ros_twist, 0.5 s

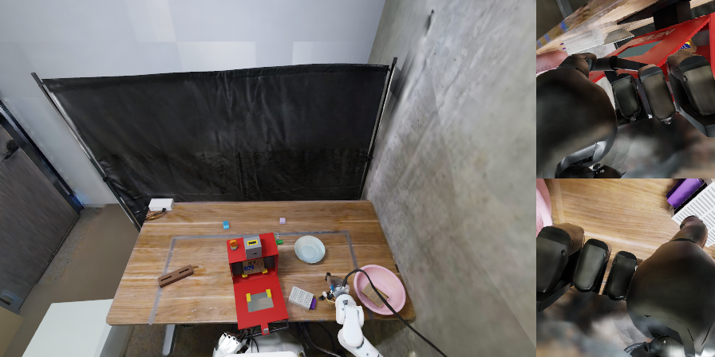R 376 -307 132, 15 26 -95, -85 53 1, 85, tips -8 -110 247, -8 -211 247, 13 -140 144, 30 -147 140, 45 -146 122. L 223 47 71, 53 -66 -53, 72 3 69, 13, tips -36 147 235, -37 168 234, -17 145 148, 0 151 137, 18 158 128. Camera -85 -9 1340, 71 -4 -71, -5 -100 1

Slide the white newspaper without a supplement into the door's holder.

right_twist: {linear: {x: 0.004, y: 0.111, z: -0.006}, angular: {x: 0.01, y: 0.02, z: 0.15}}
right_gripper: {position: 0.088}
right_thumb: {thumb_x: 0.000, thumb_y: 0.000, thumb_z: 0.000}
right_index: {index_x: 0.000, index_y: 0.000, index_z: 0.000}
right_middle: {middle_x: 0.000, middle_y: 0.000, middle_z: 0.000}
right_ring: {ring_x: 0.000, ring_y: 0.000, ring_z: 0.000}
right_little: {little_x: 0.000, little_y: 0.000, little_z: 0.000}
left_twist: {linear: {x: 0.000, y: 0.000, z: 0.000}, angular: {x: 0.00, y: 0.00, z: 0.00}}
left_gripper: {position: 0.000}
left_thumb: {thumb_x: 0.000, thumb_y: 0.000, thumb_z: 0.000}
left_index: {index_x: 0.000, index_y: 0.000, index_z: 0.000}
left_middle: {middle_x: 0.000, middle_y: 0.000, middle_z: 0.000}
left_ring: {ring_x: 0.000, ring_y: 0.000, ring_z: 0.000}
left_little: {little_x: 0.000, little_y: 0.000, little_z: 0.000}
